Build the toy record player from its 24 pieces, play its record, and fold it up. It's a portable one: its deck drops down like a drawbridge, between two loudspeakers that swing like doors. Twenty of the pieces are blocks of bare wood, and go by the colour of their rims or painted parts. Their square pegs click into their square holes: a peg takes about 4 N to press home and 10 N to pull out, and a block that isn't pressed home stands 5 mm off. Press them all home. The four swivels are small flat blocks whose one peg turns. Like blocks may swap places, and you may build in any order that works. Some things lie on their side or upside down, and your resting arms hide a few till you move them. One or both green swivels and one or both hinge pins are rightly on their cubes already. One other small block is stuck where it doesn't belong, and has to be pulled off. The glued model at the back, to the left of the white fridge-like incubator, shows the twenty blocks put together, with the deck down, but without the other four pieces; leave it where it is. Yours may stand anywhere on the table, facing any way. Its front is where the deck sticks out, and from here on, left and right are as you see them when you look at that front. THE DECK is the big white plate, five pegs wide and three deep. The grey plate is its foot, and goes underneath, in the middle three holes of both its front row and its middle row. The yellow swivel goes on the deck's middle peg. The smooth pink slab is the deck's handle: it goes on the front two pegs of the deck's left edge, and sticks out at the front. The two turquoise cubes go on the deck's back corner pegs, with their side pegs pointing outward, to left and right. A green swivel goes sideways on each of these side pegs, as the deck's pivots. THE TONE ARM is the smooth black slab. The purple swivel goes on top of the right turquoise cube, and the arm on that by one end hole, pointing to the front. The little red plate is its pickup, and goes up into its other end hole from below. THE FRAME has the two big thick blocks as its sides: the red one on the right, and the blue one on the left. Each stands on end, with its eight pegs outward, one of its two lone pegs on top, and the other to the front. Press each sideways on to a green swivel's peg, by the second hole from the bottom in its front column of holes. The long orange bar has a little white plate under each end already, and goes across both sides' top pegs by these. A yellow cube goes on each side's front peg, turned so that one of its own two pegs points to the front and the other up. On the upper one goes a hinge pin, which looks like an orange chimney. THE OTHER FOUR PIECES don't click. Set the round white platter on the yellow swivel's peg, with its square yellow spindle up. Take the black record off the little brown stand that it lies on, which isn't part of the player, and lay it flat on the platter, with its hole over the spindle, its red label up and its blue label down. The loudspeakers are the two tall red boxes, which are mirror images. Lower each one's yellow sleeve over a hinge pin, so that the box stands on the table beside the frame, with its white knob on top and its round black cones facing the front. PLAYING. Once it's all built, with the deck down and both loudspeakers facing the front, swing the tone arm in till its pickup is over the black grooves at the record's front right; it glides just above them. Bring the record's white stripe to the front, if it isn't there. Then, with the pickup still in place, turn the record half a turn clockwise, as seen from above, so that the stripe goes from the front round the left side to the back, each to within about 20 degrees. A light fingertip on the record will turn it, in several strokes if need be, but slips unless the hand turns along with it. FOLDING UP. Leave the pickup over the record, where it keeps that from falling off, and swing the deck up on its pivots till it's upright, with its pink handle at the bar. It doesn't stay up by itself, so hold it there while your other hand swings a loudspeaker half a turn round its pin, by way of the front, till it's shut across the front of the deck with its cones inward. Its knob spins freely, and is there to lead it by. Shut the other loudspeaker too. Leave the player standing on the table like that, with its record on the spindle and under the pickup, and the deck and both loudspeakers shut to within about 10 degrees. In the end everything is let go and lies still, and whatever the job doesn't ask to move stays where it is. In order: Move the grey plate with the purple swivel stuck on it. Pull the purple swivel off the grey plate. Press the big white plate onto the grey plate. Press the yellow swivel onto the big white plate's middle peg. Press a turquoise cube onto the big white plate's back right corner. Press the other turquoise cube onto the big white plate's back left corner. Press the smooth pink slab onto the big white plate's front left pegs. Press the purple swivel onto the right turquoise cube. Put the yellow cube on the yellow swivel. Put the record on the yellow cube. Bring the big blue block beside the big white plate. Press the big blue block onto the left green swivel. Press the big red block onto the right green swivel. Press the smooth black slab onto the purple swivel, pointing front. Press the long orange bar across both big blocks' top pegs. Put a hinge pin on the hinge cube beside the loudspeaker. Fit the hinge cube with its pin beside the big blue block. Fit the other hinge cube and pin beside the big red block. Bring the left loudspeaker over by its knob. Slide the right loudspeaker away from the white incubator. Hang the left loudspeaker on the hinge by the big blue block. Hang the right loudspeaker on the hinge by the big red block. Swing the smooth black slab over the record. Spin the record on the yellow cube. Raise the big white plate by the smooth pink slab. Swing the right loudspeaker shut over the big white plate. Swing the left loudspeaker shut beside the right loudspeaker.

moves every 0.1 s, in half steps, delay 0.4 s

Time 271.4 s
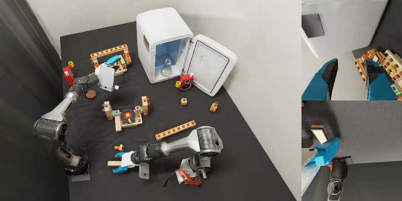C559 R459753305450587500499500400059 L458695437551534579469593480054

R502500501499500502460
R500498500500500500471
R500498500500500500471
R501498503500502500471
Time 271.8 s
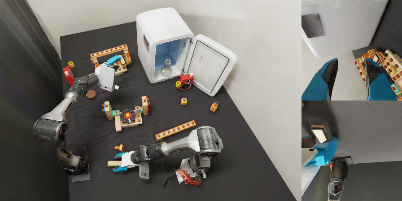C559 R459753305450587500500500400030 L458695437551534579469593480054

hold
hold
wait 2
R505462504
R508426507
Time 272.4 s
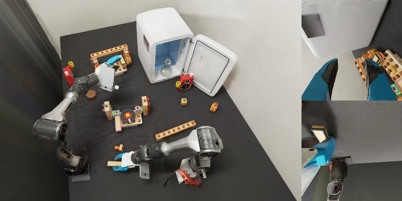C559 R459753305450586500500500400030 L458695437551534579469593480054

R546410519500496500490
R581410528499490502490
R600454529500488500490
R604498520499486497490
